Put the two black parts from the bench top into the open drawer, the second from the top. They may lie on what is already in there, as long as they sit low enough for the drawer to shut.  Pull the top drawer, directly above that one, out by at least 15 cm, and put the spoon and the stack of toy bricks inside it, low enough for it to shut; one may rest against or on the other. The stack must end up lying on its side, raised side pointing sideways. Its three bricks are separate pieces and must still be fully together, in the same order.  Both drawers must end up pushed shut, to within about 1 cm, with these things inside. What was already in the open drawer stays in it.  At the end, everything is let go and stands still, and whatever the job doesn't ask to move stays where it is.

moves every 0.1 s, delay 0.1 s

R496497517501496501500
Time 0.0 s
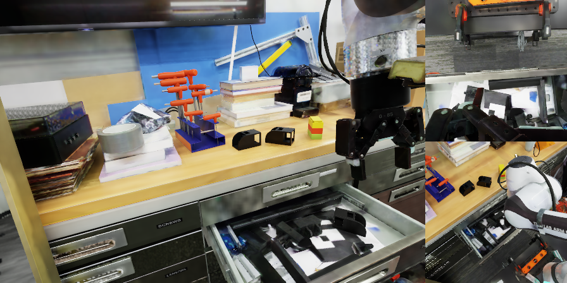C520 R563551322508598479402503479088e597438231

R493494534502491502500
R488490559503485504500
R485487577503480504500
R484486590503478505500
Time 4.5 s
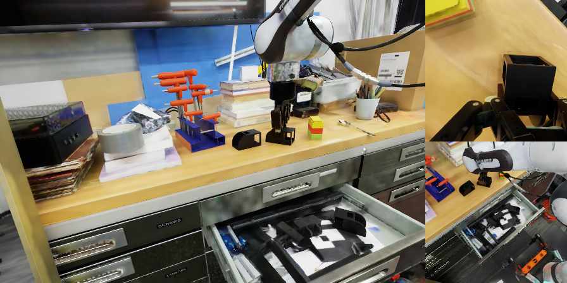C520 R547558404500600500445500416046e579451295

R500502497
R500502497
R500489498
R499476498
R499467498
R499458499
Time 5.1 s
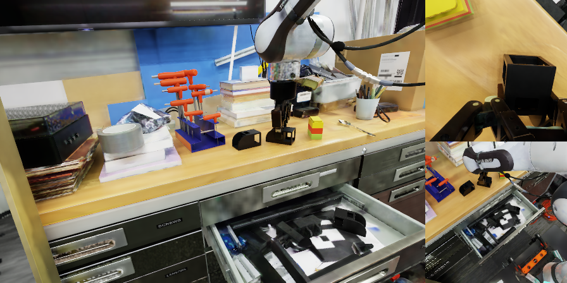C520 R547557403500600500445500416046e579450294

R500464501
R499474503
R499484504
R499491505
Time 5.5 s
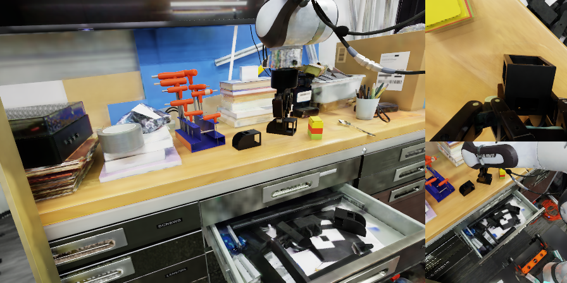C520 R547549402500600500445500416046e580448291

R499492505
R499492505
R499493506
R499495506
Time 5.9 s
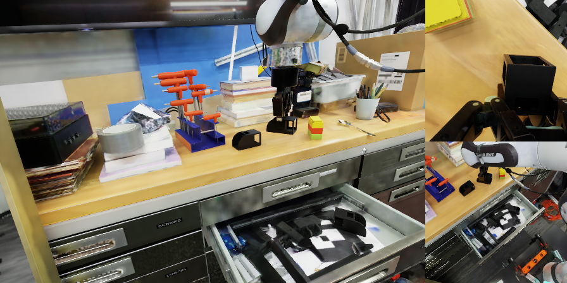C520 R547548402500600500445500416046e580448291

R499498505
R499501504
R500503502
R500503501
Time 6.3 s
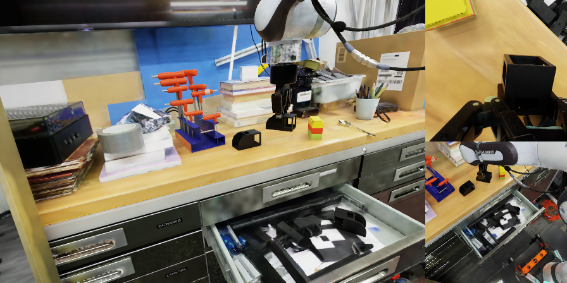C520 R547547403500600500445500416046e580449292

hold
hold
hold
hold
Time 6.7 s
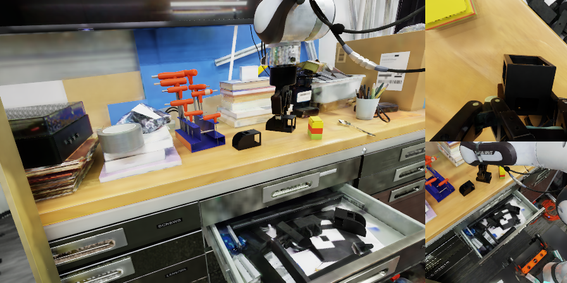C520 R547547403500600499445499416046e580449292

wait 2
R516499488500505500490
R531499476500510500490
R551499460500516500490
R565498447501520500490
R572497438502523500490
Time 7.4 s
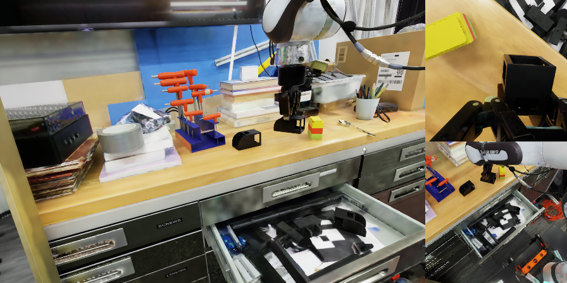C520 R555548399501600497438499422046e583447288

R573497433503524501490
R571498430503524501490
R570500430504524501490
R569505431504525501490
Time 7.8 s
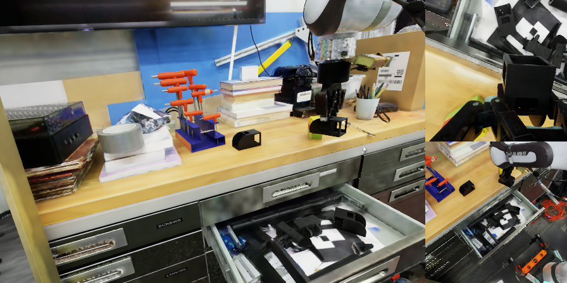C520 R577547383501600497421498439046e589440274

R568511432504526500490
R564526436504528500490
R559539440503529499490
R543559452503529499490
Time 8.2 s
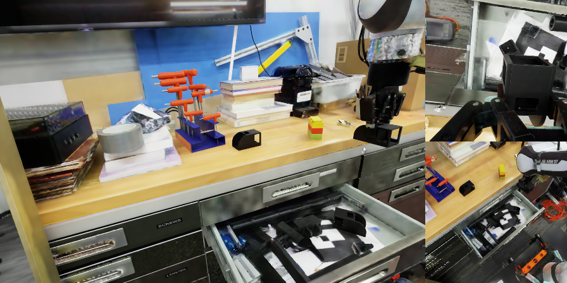C520 R598551366500600497407499463046e594436259

R530573464503529499490
R514584477503527499490
R505590487502525499490
R501594493501523500490
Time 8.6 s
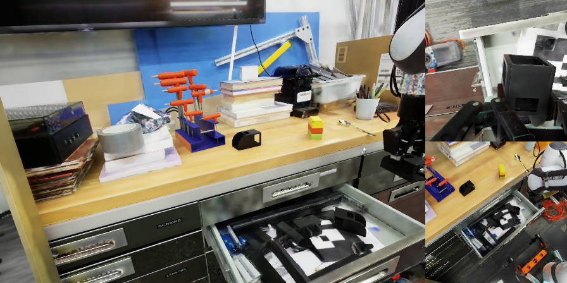C520 R608570356500600499400500491046e596437261

R500596497500521500490
R500588499500514500490
R499579500500508499490
R499565502501504499490
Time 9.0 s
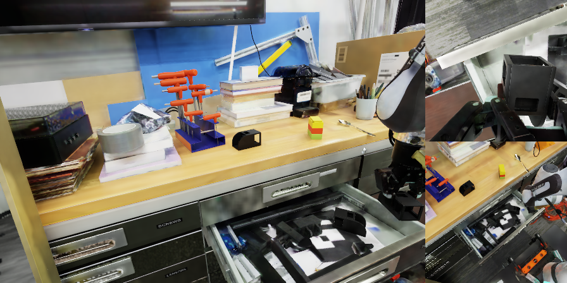C520 R608596354499600499400499510046e595443281

R501553504
R503542504
R505535504
R505522503
